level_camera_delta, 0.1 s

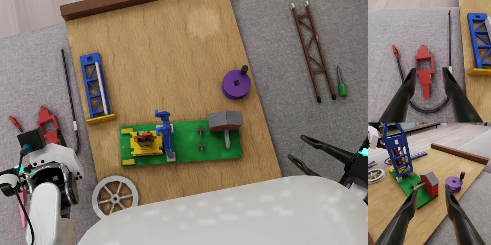R 188 628 82, -79 25 56, 58 0 81, 33. L -248 716 118, -28 62 74, 94 4 33, 30. Camera 781, 0 98 20, 100 0 0

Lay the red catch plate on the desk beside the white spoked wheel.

R500500500500500500499 L499507497495498496501
